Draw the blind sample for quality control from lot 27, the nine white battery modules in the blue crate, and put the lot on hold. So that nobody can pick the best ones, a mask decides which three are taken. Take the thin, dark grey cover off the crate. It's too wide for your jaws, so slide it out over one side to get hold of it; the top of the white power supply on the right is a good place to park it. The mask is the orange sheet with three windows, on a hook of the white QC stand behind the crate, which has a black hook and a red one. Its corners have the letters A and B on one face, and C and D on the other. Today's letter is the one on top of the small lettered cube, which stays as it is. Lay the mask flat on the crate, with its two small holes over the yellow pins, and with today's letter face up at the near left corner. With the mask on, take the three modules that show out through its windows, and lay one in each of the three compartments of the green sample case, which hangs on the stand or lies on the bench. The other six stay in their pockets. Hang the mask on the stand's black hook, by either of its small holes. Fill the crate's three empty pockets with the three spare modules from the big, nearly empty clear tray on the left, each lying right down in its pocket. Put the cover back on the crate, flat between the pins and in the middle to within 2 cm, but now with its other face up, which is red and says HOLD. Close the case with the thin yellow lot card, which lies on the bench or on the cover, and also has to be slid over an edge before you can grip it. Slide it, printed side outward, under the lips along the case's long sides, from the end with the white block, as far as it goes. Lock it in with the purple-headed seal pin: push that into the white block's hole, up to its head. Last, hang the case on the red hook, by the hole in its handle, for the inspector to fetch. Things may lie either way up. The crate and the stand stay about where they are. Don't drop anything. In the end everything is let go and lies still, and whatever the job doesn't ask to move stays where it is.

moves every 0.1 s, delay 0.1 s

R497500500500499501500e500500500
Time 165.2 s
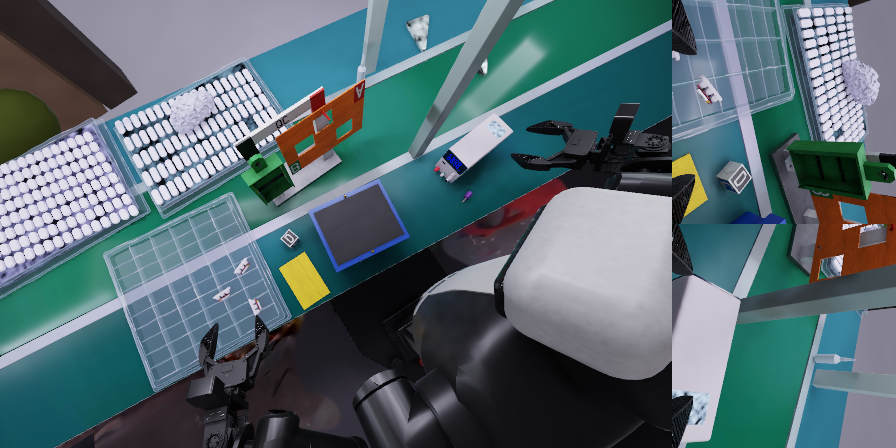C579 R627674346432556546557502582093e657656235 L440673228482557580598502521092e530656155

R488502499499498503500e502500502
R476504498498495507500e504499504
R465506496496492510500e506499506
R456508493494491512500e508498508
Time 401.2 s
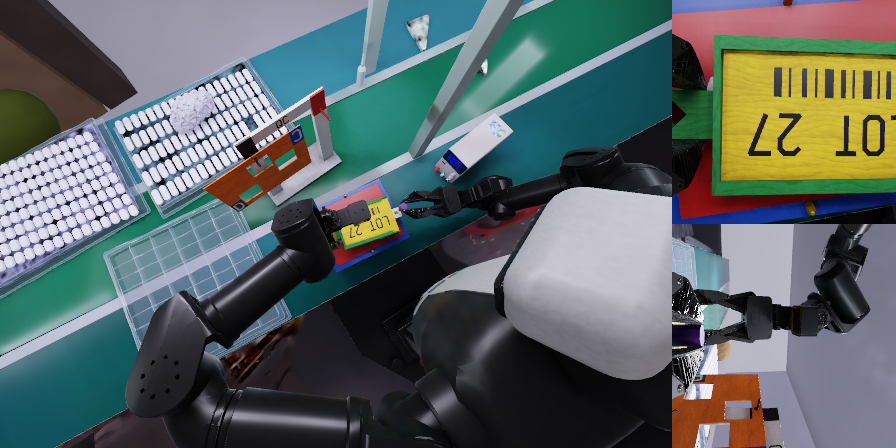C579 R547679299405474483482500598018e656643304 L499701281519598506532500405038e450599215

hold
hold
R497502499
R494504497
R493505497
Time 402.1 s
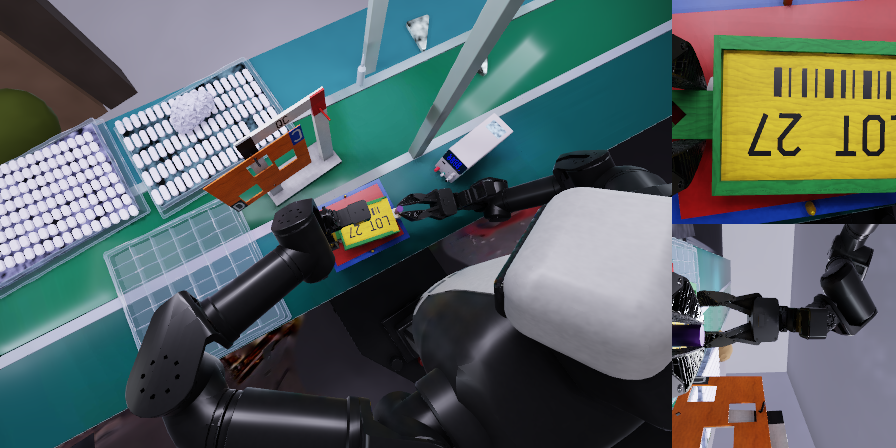C579 R545682298405474483482500598018e654646303 L499701281519598506532500405038e450599215

R500505500e503505491
R500504502
R500505501
R500505500
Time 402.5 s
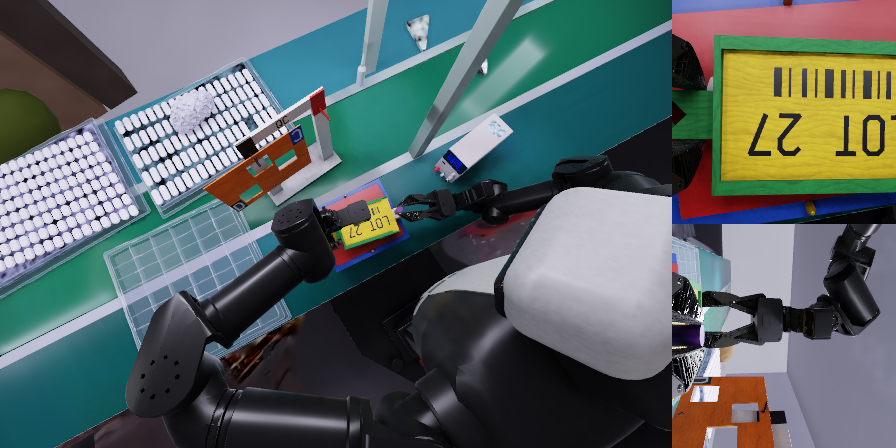C579 R545684297405474483482500598018e654648300 L499701281519598506532500405038e450599215

R500504500
R500504501
R500504501
R500505500e503504491
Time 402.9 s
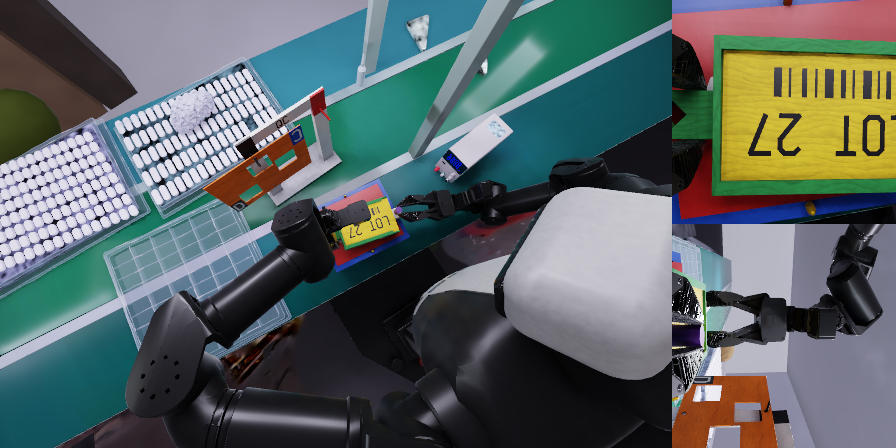C579 R545685298405474482482500598018e653649299 L499701281519598506532500405038e450599215

R500506500e503505490
R500505501
R500505501
R500505501
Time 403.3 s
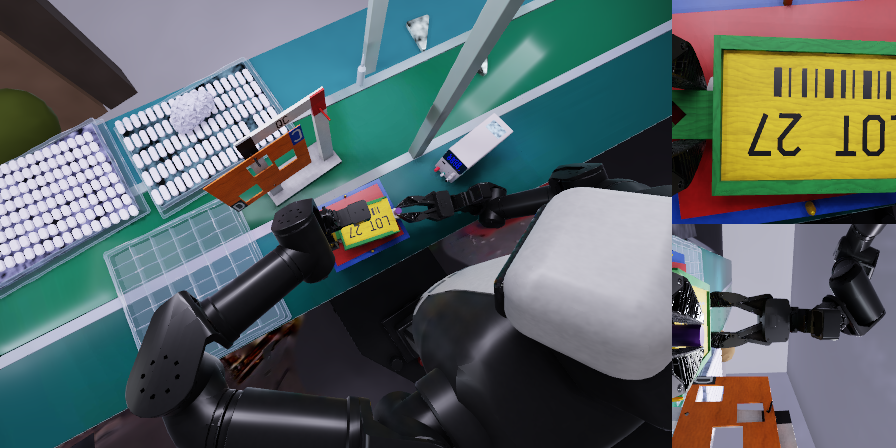C579 R546687297405474482482500598018e653651297 L499701281519598506532500405038e450599215

R500505501
R500503500
R500503500e504502494
R500503500e504501494
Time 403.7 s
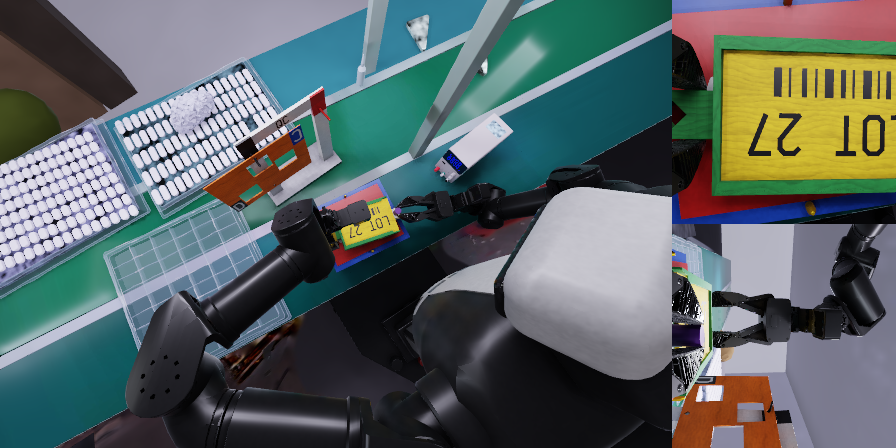C579 R546688297405474482482499598018e652652296 L499701281519598506532500405038e450599215

R500503500
R500503500
R500503500
R500503500
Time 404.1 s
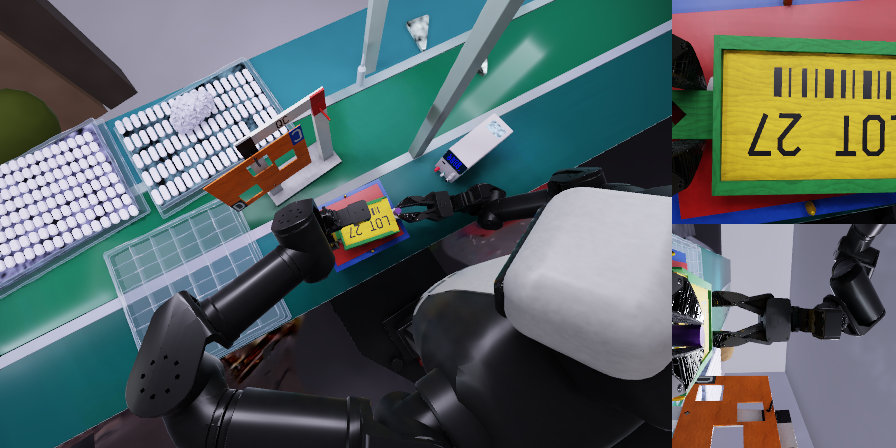C579 R546688297405474483482500598018e652652295 L499701281519598506532500405038e450599215

R500503500
R500503500
R500503500
R500503500
R500503500
R500503500
R500503500
R500501500500500499514
R500500500500500500513
R501500500500500500511
R501496500500500502505
R505497501
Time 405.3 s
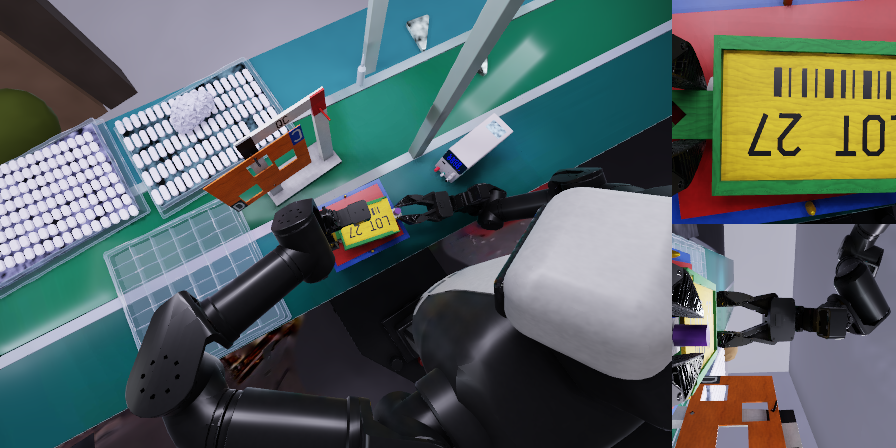C579 R546689298405475483482500598029e653652295 L499701281519598506532500405038e450599215

R510498502500501501500
R512499502
R511498502e508500492
R509498501e507501490
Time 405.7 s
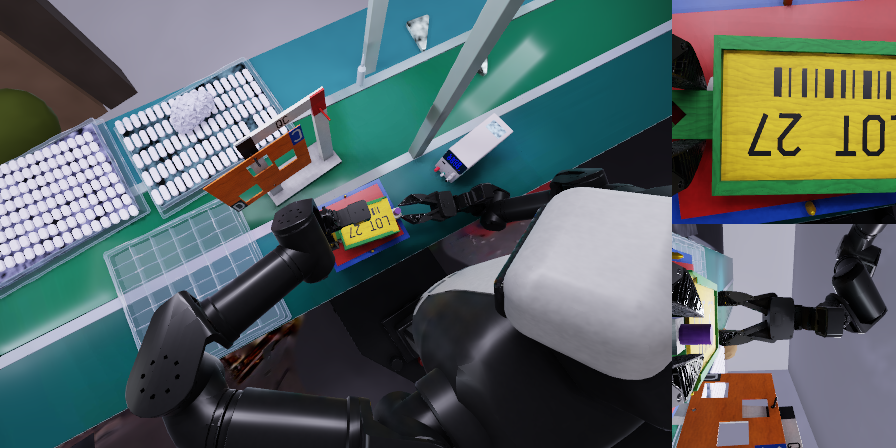C579 R549690298405475483482500598030e654652294 L499701281519598506532500405038e450599215

R507496503501502502500
R506496503501504502500
R506497503501506501500
R506498501500506501500
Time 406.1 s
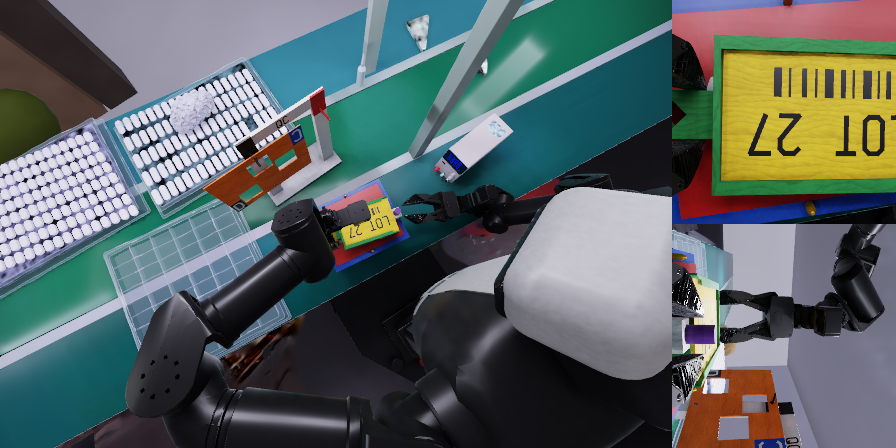C579 R551690299404475486486500599030e656652291 L499701281519598506532500405038e450599215

R507497502500505501500
R506497502501504501500
R505497502501504502500e506503487
R505497502501504502500e506503485
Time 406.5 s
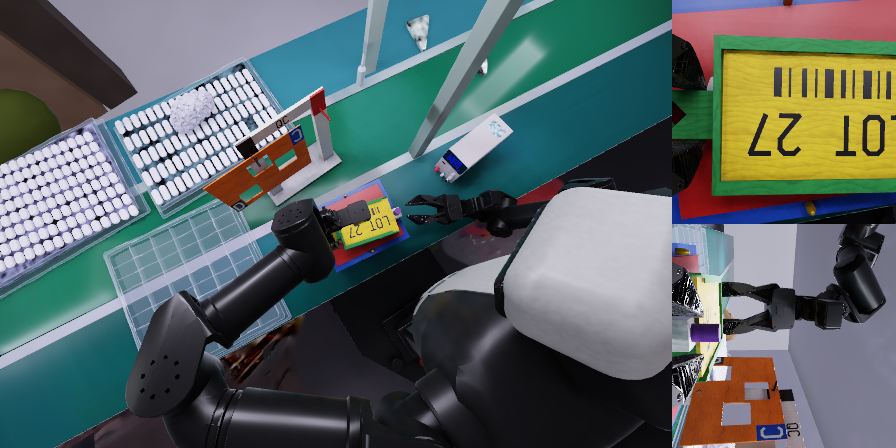C579 R554691299403475493492500600030e658653288 L499701281519598506532500405038e450599215

R503497501
R503496502500503501500
R503496502500503501500
R504497500500503501500
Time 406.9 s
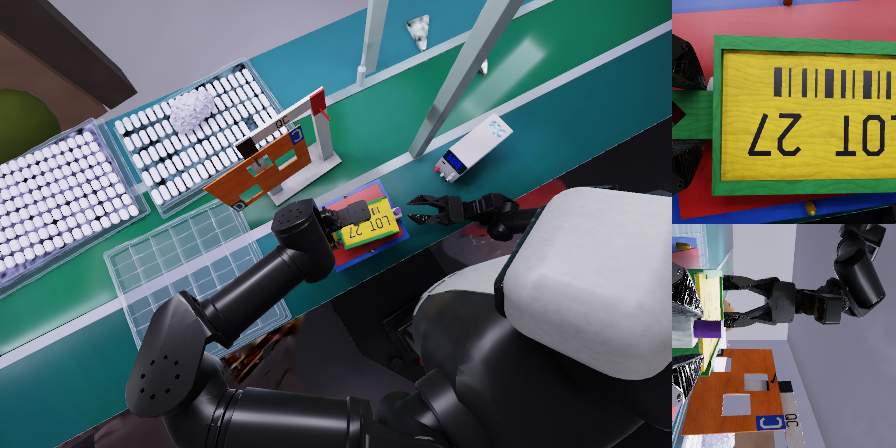C579 R555691300403475497497500600030e659654284 L499701281519598506532500405038e450599215

R505497502501504501500e505502488
R505497502501504501500e505502486
R505496502500505502500
R504496502501504502500
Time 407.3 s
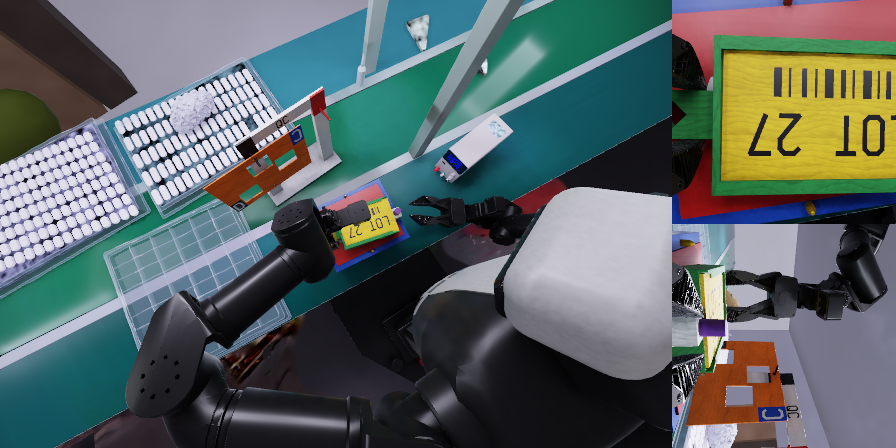C579 R556692300403475502502500600030e661654280 L499701281519598506532500405038e450599215

R504496501501504501500
R504496502501504501500
R502496501
R501495501
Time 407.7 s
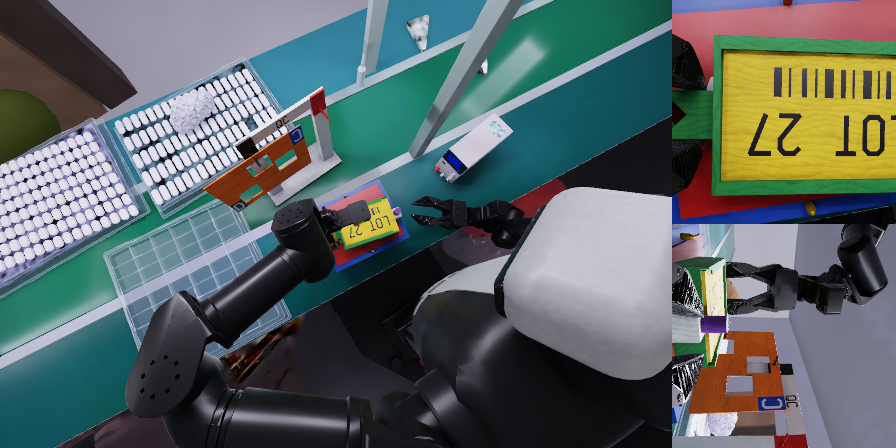C579 R558692300403475506507500600030e662654278 L499701281519598506532500405038e450599215

R500495501
R500495501
R500495501
R500495501
R500495501
R500496500
R500497500
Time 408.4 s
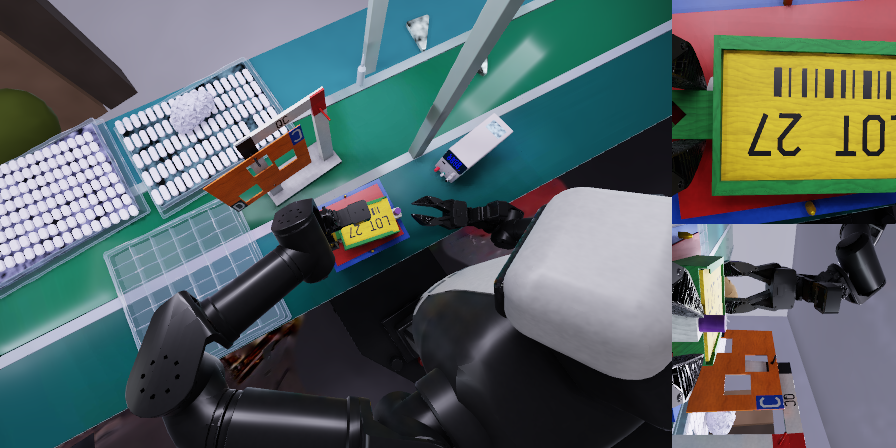C579 R558691300404474507507499600030e662654278 L499701281519598506532500405038e450599215

hold
hold
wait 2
L500484501e499494497
L500455501e498482492
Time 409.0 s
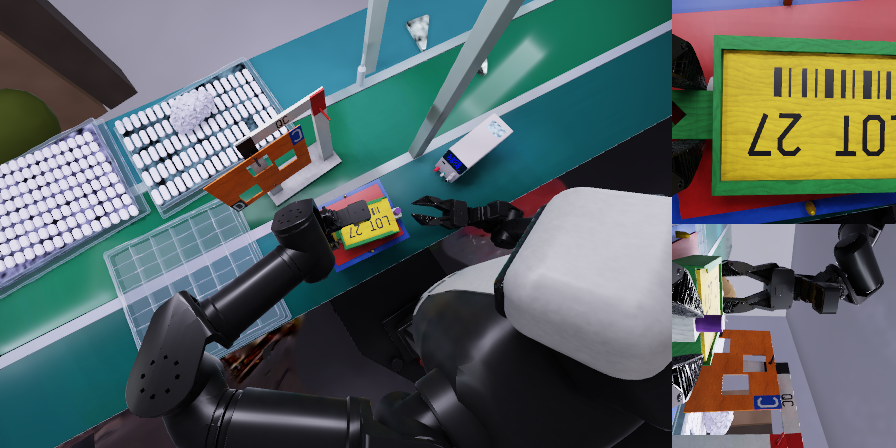C579 R558691300404474507507499600030e662654278 L499701280519598506532499405038e450598215

L499445504e497478489
L497466507503500501490e499486493
L498490503
hold
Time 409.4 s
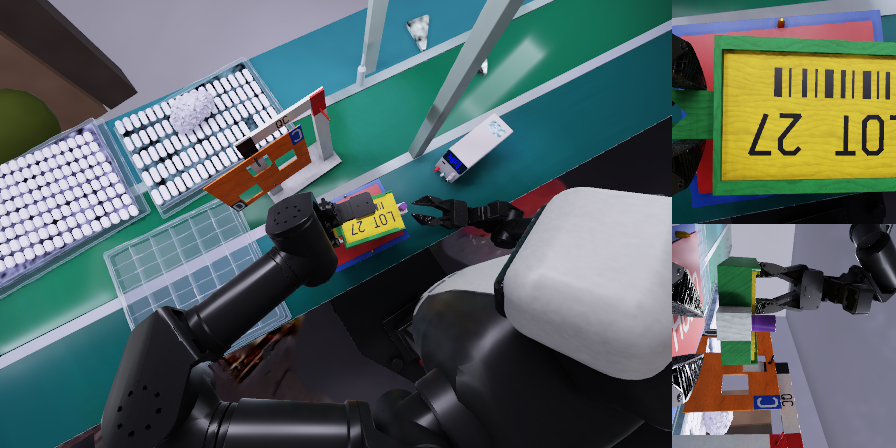C579 R558691300404474507507499600030e662654278 L500687281519598506532500405038e450593213

hold
hold
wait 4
L499499504e500501500
L498498512502502501490e501503504
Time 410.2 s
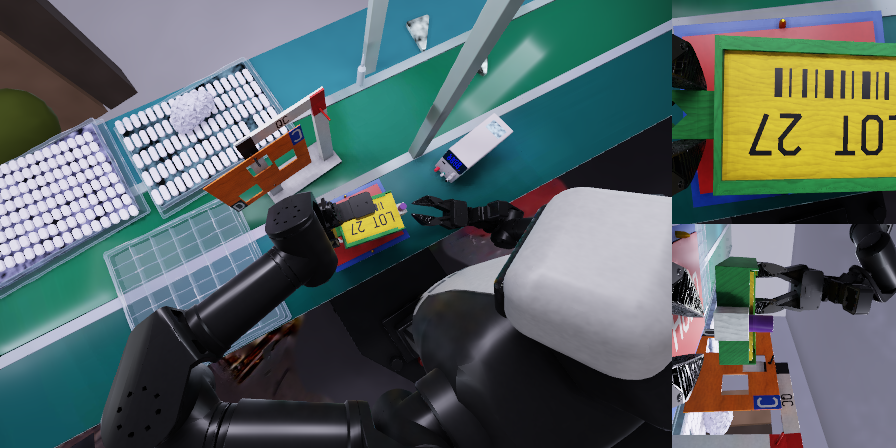C579 R558691300404474507507499600030e662654278 L499686281519598506532500405038e450593213

L497496523505504503490e502506509
L499494533507506504490e503509514
L500492541508507504490e505512518
L502489547509507505490e506515521
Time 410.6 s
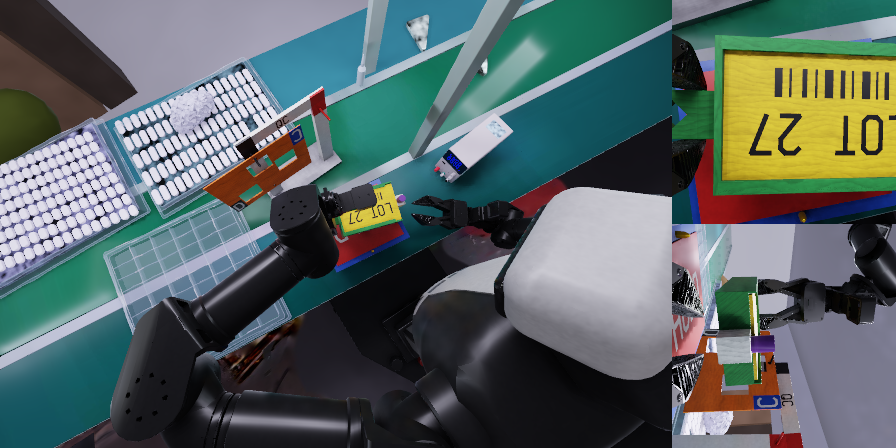C579 R558691300404474507507499600030e662654278 L497684292514598513526509404038e451596216

L503486551510506505490e508518523
L505484552510506505490e509520523
L504483551510505505490e511522522
L505482548510504505490e512523520
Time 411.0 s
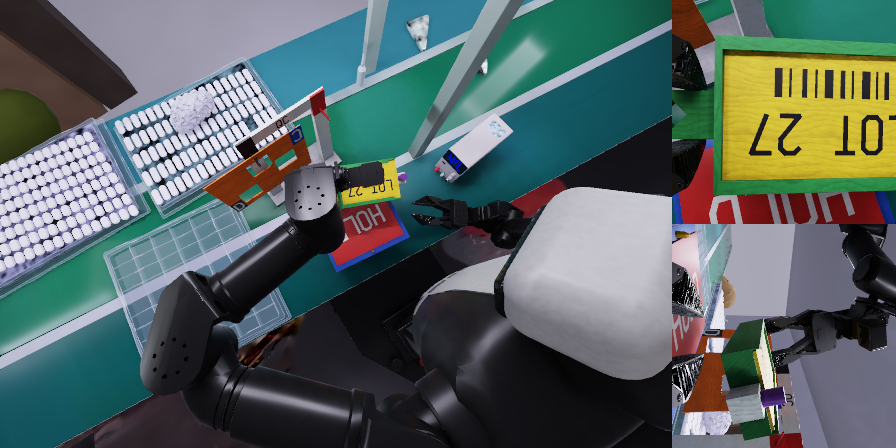C579 R558691300404474507507499600030e662654278 L497678312507596526516525404038e454603225

L505482543510502504490e512523518
L504484537509501503490e512521516
L503486531507500502490e512519513
L501488524505499502490e511517512
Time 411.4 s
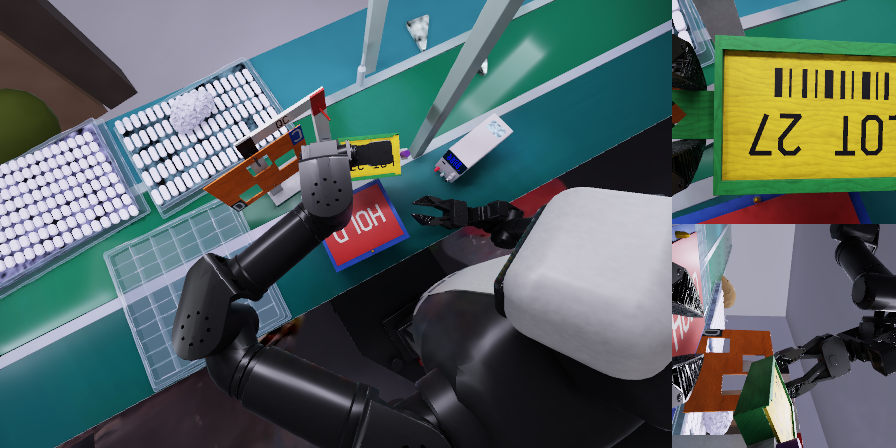C579 R558691300404474507507499600030e662654278 L497671329502592539511539408038e458611231

L501491518504499501490e509513509
L502496510e506508505
L501499504e503504503
hold
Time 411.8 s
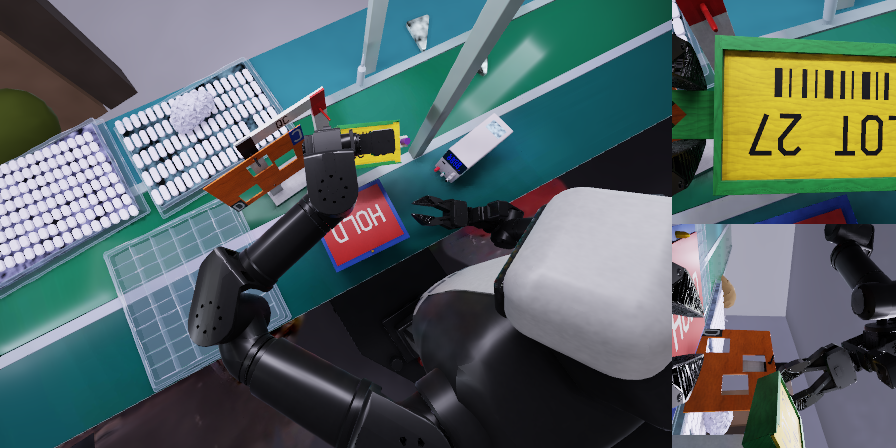C579 R558691300404474507507499600030e662654278 L497668335500590543511543410038e461615234

hold
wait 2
L501500501501500501490e501500502
L501499504502502503490e502502502
L502499507503505506490e503504503
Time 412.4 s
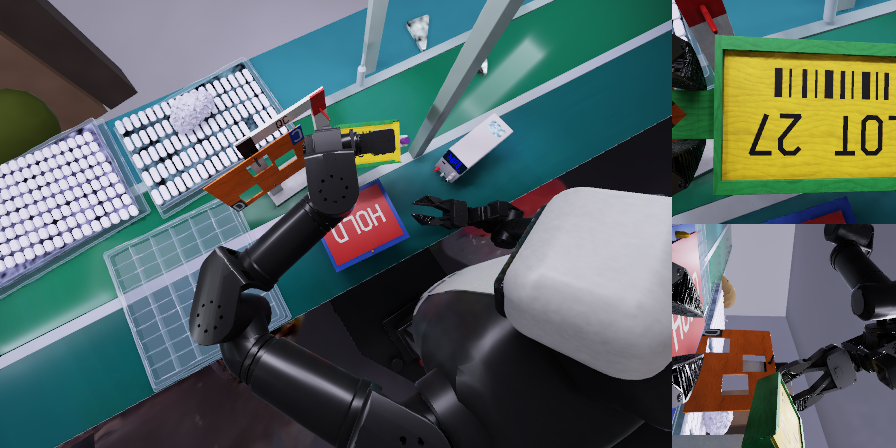C579 R558691300404474507507499600030e662654278 L497667335499590544511544411038e461616234

L502500510503507508490e504505504
L502502511503508510490e505507504
L502502513504510513490e506508504
L503503513505511515490e506510504
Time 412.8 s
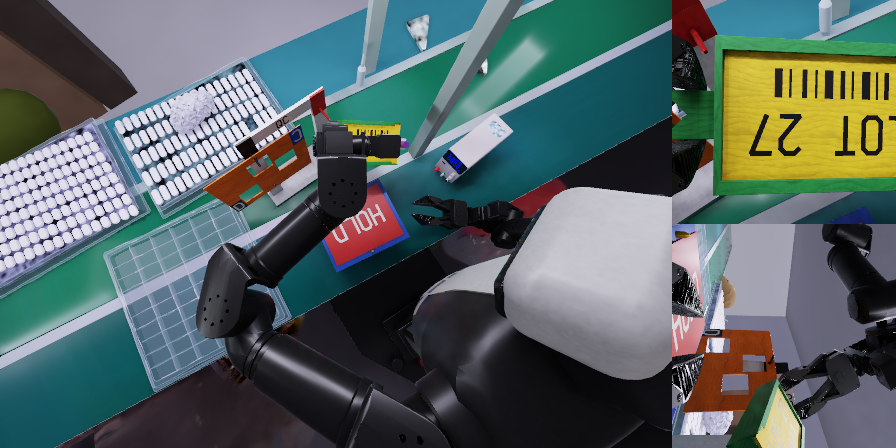C579 R558691300404474507507499600030e662654278 L497666340492586550495549413038e463618236

L503503513505512517490e507511504
L504504511504512519490e508512505
L503505511503512521490e509512505
L503505510503512523490e510512505
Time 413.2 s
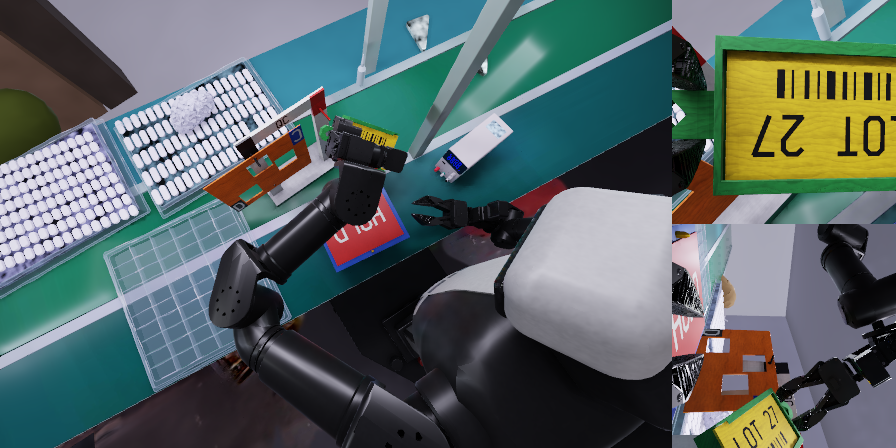C579 R558691300404474507507499600030e662654278 L498666346479578559467551420038e466622237

L502505508502512524490e510512505
L503505507502511525490e510513504
L502504506502509525490e510513504
L502504504501508524490e510512504
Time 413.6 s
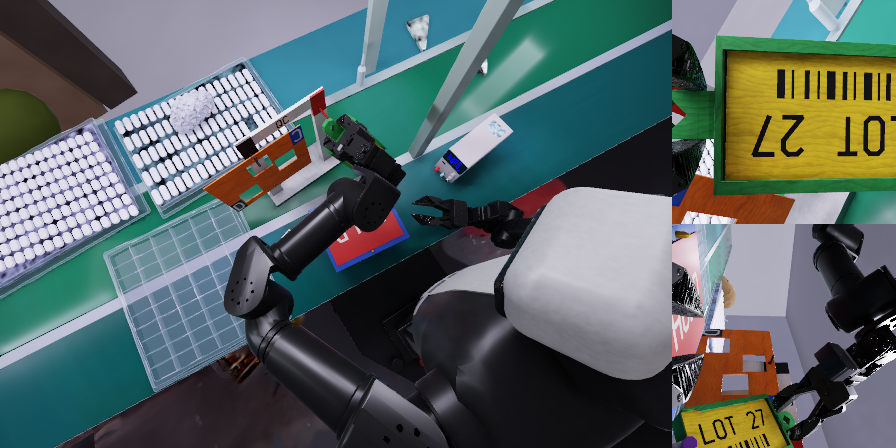C579 R558691300404474507507499600030e662654278 L498666350463565567438536430038e469627239

L501502503501507523490e509511503
L500501503501506522490e509510502
L501500502501505520490e508509502
L501500501501503517490e507508502
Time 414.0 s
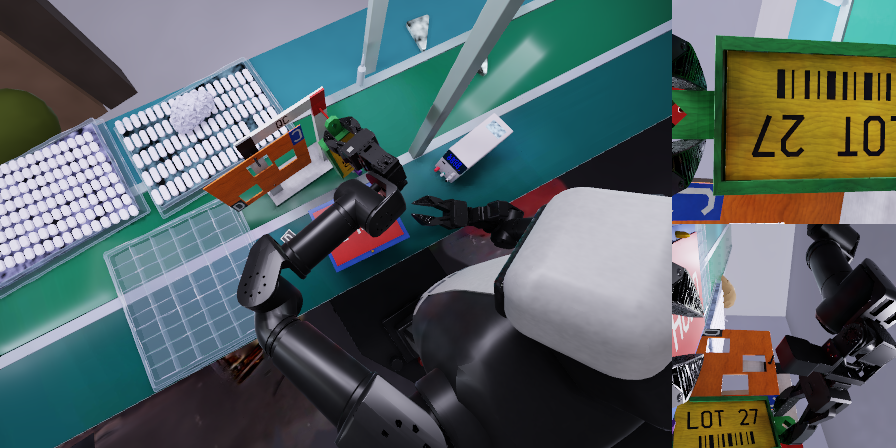C579 R558691300404474507507499600030e662654278 L498666352450548572423514438038e473631240

L501499500501502514490e506506502
L502500500501502510490e504504501
L501500500500501506490e502503500
Le501501500
